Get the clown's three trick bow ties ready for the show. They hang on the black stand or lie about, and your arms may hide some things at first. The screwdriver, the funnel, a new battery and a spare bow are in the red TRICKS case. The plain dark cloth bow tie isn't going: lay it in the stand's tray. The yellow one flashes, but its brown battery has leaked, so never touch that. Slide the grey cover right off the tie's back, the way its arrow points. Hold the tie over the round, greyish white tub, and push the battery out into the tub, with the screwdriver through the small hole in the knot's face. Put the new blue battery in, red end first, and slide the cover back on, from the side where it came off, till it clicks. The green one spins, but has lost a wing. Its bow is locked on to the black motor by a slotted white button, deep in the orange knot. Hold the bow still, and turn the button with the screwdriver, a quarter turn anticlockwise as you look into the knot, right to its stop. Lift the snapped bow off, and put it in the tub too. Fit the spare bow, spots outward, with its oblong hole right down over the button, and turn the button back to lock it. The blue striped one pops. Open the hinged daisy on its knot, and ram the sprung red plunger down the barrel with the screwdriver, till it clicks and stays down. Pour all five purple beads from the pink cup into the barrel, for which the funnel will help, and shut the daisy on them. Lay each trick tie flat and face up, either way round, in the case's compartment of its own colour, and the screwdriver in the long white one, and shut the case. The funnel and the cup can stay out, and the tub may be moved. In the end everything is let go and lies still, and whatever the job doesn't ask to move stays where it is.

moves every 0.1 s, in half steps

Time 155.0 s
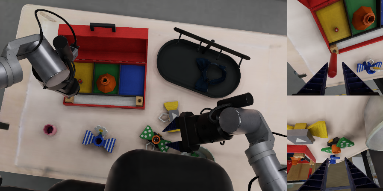C579 R514790272439578491515500401041e579711224 L435780307499600495593499464036e399668278

hold
L495458503503500501508
L491418505506500499508
L487418517516504492505
L483440518523506488500
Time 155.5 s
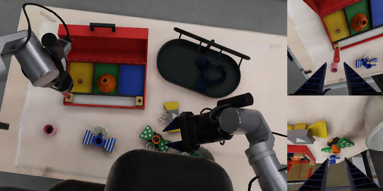C579 R514790272439578491515500401041e579711224 L432767310502600503593499462044e392660274

L481458519528506488500
L484466519529506487500
L506488513527506486500
L524510509525504487500
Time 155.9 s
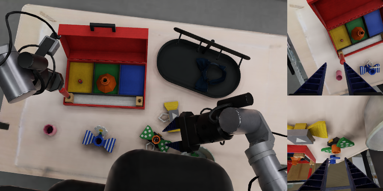C579 R514790272439578491515500401041e579711224 L431762315511596525591500459044e384654266

L544528503520504487500
L548538499517504490500
L557546498515504491500e507564496
L558548495515504493500e510572494
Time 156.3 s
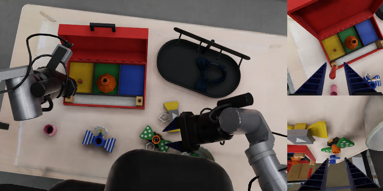C579 R514790272439578491515500401041e579711224 L441770316519591537590499456044e385663265

L549544496510502494500
L546544498509502495500
L546544502511500495500
L547544497510500494500
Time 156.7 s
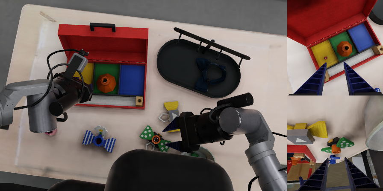C579 R514790272439578491515500401041e579711224 L452779316523586545589499455044e389676264

L527528498505500497500
L521522499503500498500
L523522503506500499500
L524524497505500497500
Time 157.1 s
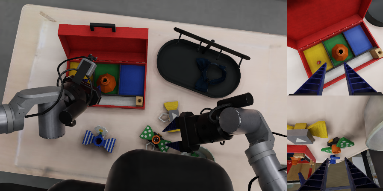C579 R514790272439578491515500401041e579711224 L457784316525584548589499454044e392683263

L516520500503500498500
L513514502503500498500
L511510503
L509510499502500499500
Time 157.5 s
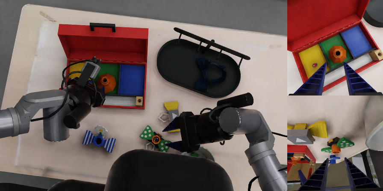C579 R514790272439578491515500401041e579711224 L460786316527583550589499454044e394687262

L507508500e504518488
L506508499502500499500
L507508500
L507510500502500499500
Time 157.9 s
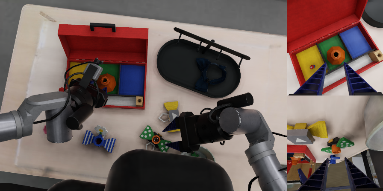C579 R514790272439578491515500401041e579711224 L462788316527582551588499453044e394689260

L505506501
hold
hold
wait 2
L505512509
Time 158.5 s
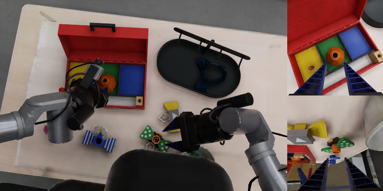C579 R514790272439578491515500401041e579711224 L462789316528581551588499453044e395691260

L508524514
L509524515
L505520511
L504516510
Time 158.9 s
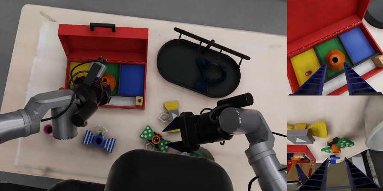C579 R514790272439578491515500401041e579711224 L464793319528581551589499454044e399693261

L504514507
L504510507
L503510505
L503510505
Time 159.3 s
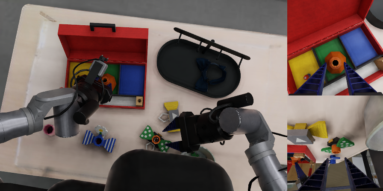C579 R514790272439578491515500401041e579711224 L464795321527581551589499454044e401695262

L502510503
L503508505
L501506502
hold
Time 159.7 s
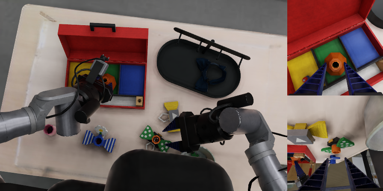C579 R514790272439578491515500401041e579711224 L465796322527581551589499454044e402695262

L502500499501500502460
L502500499501500502460
L501500497500500500470
L501500497499500498473
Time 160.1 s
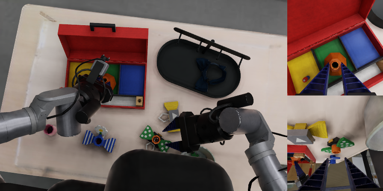C579 R514790272439578491515500401041e579711224 L465796322527581552589500454029e402696262

L501500497500500500473
L499502498500500500473
hold
hold
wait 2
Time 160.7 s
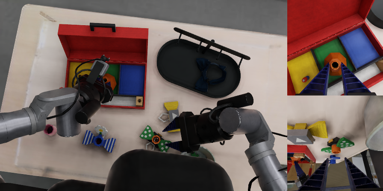C579 R514790272439578491515500401041e580711223 L465796322527581552589500454029e402695262

R499492498515500498540 L501470497
R497486495528498497540 L502440496496500500490
R498486492522498498527 L504444500
R496484493525496499508 L517460490493502500490
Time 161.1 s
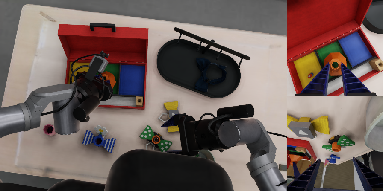C579 R513788272440580502517515403081e582710214 L465788320527583550589499454029e399690265

R497482495536496497500 L521468473482500502490
R495478489538496498500 L533466473478500502490
R495476489538496498500 L535472469474500504490
R496478490537498496500 L535474465473502505490
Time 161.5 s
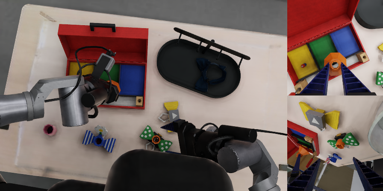C579 R513784271442578523520541411081e584708201 L471783314524591534590493456029e401685271

R495478489537498496500 L537474465473502502490e525488529
R493478488537496496500 L536476466473500502490e526494524
R495478489537496496500 L537476465473500502490
R495478489538496498500 L535474469473500502490
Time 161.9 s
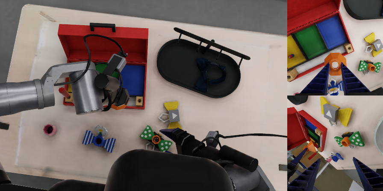C579 R512780270443571541523561424081e584705189 L477779306523596517590486458029e406683276

R497478488537496496500 L534476467472500503490
R496480486536498497500e502476457 L533476470473500505490
R494478487536498497500e512476474 L535476469474500504490
R496482486536498497500 L534476467473498502490
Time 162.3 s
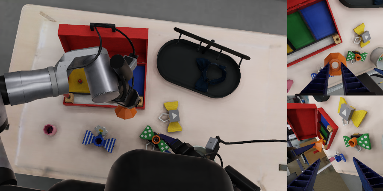C579 R512775268444557560526581448081e587699182 L485774297520598493590479462029e415682282

R496482486536496497500 L534476467472498503490
R496482486536496497500 L532476469472500503490
R494482487537494496500 L535476469473500502490
R493482485536494494500 L532476469474498504490
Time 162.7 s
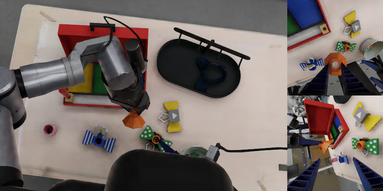C579 R511770266444540573530592473081e594697188 L491769289518595473591474468029e424683285

R494482487536494494500 L534476467472498503490
R494482487537496496500e498512520 L534476467472500503490
R496482490538496498500 L532478469472498503490
R495484489533496496500 L531478470474498504490e550514498
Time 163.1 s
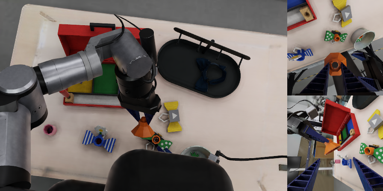C579 R510765264443520579533595499081e593699191 L498764282515588454592470474029e435685286

R496488490527496495500 L525482475479498504490
R498488492524496497500 L523486476482500502490
R500494496513498499500 L510492489491500501490
R498496497511500498500 L509492492493500500490
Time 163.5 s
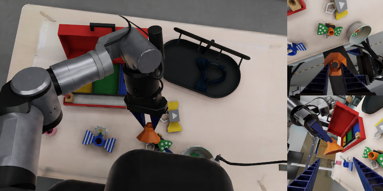C579 R510763263442510581534593513081e591701192 L502762277514582445592469478029e441686285

R498492497513498499500 L510490489491500501490
R498494497512498500500 L513490490491500501490
R499496498509498499500 L510492494493500500490
R498496497509498499500 L507494493494500501490
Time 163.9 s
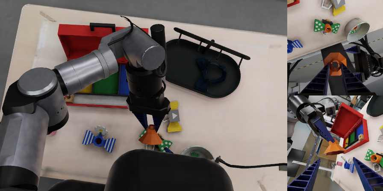C579 R510762262441504581535592520081e590703193 L503761276514579441593469480029e445686285

R499496498508500498500 L507492493494500501490
R499496498506500499500 L507492493495500499490
R499494498507498500500 L507494493495500499490e510488505
R499496498506498499500 L506494494e509486506
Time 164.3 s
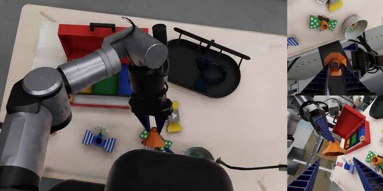C579 R510762262441501581535590525081e589703193 L505760274515577437593467481029e447686285

hold
hold
hold
hold
R494498509
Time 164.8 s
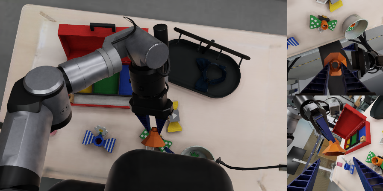C579 R509761262441501580536590526081e588704193 L505760274514577437593468481029e447685286

R487496517501502502500
R492496514
R494496513
R494498513
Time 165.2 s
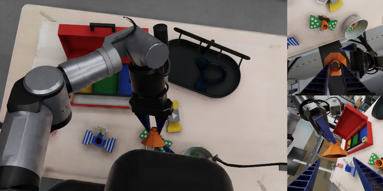C579 R507761264441500581535590526081e587705194 L505760274514577437593468481029e447685286

R493496516
R492498514
R492496514
R492496514
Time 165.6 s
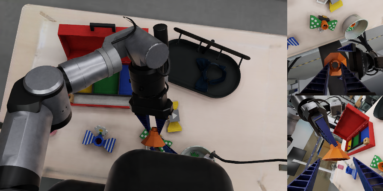C579 R506760267441500581535590526081e587705195 L505760274514577437593468481029e447685286

R496498512
R498498508
hold
R501500502498502501460
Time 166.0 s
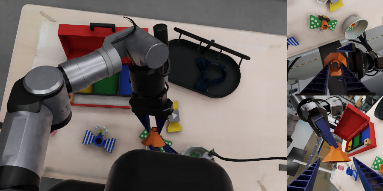C579 R505760268441500581535590526075e587706195 L505760274514577437593468481029e447685286

R501500502498502501460
R500500500500500500460
R500500500500500500460
R500502500500500500460
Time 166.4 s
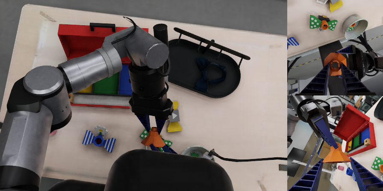C579 R505760268442500581535590526066e586706195 L505760274514577437593468481029e447685286

R501502502500500500460
hold
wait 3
L500500500498500501514
L500500500498500501514
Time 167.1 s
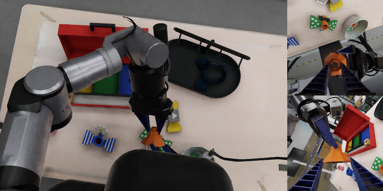C579 R505760268442500581535590526066e586706195 L505760274514577437593468481030e447685286

L500500500500500500512
hold
hold
hold
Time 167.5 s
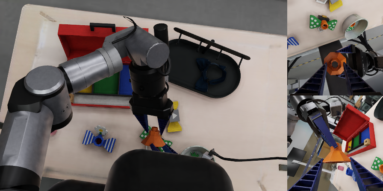C579 R505760268442500581535590526066e587706195 L505760274514577437593468481041e447684286

hold
R502498492497500502490 L489482521503498501509
R505500485495498503490 L480460540505496501509
R502500485495498503490 L485462537505498501505
R487500494485496509490 L472488527514494503500
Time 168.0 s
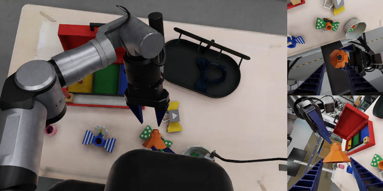C579 R505760266441502580533592522066e588705195 L502754280515579441594470482050e442681288

R472500501474494516490 L452506525523490507500
R464496506471494518490 L436514525529488508500
R462494507468494517490 L439516519529488508500
R461496505468492517490 L437518520529488508500
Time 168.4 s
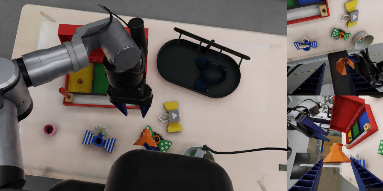C579 R499761267436513576521598501066e590704197 L489757287514591460597479488050e425677288

R462496507467492518490 L437516520530490507500
R462498507467494518490 L437516520529490508500
R461498505468496517490 L437516520529488508500
R461500505467496515490 L439518516530488510500
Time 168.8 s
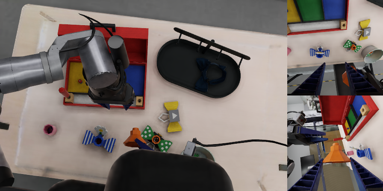C579 R491762268431523569509597476066e591704200 L476760293511598483599488494050e411674284

R462500507464496515490 L437518513530488510500
R465502508466498514490 L442520505527488507500
R464502506466500514490 L441522503526488508500
R464506506465500512490 L444526497527488509500
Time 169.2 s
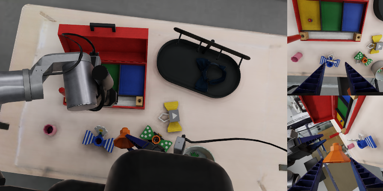C579 R483763269428534560501588452066e587706200 L464765296505600506600495503050e401672279

R466506506465502512490 L445526494529488508500
R468506505464504510490 L446530484527488509500
R470508504463504509490 L444532481527486509500e470534455
R475510508463508509490e421520455 L446536472527488509500e472542451
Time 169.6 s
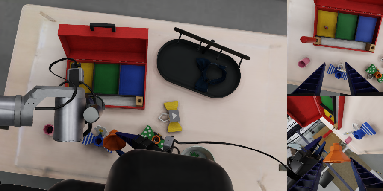C579 R476765269426544551494571430066e574711191 L452770295497596529599500512050e395676271

R476512510464508506490 L445536468527486509500
R473514505463506504490 L449540459527486509500
R473514505463508504490 L451542455527486509500
R474516504464510503490 L453544449524488509500
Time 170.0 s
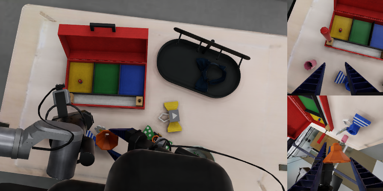C579 R470768270426554541488549414066e561714189 L442777290487587548597502523050e393686261

R473518502466510502490 L450546453524488509500
R485512502479506501490e491508520 L467530466513492506500
R487514501478506499490e497508525 L469530468514490508500e506538452
R481522500471508499490 L462532472526488508500e511550437
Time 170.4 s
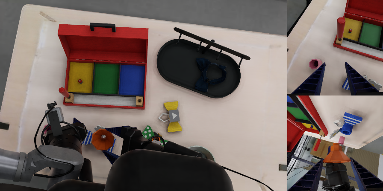C579 R466772270428561534482530406066e556716193 L435783284479577560595501531050e393694252

R479510501479506501490 L466532464513490506500
R488514503483506499490 L468526470514492508500
R487518501477508497490e500508531 L471524480520492506500
R484514500478508499490e508508535 L466532464514492508500
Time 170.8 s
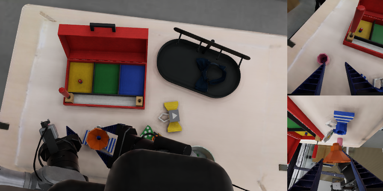C579 R463775270430566527476515404066e551717197 L428789278472568567593501537050e396701243

R491508501492502498490 L478516483508496505500
R492508498492502498490 L484512486508496505500
R491508501489504497490e509504527 L485512491511496503500e508516463
R492508502490504499490e520504532 L485516483507496503500e507516458
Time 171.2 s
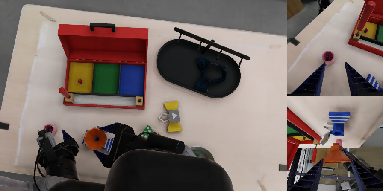C579 R461776270432569524474508404066e552718201 L425792276468563571592501540050e397704238

R496506500493502500490 L483512487507494503500
R493506497493502500490 L491508494507496503500
R495504499495502499490e515502524 L491506494505498504500
R497504502495502499490e523502530 L494506494505498501500
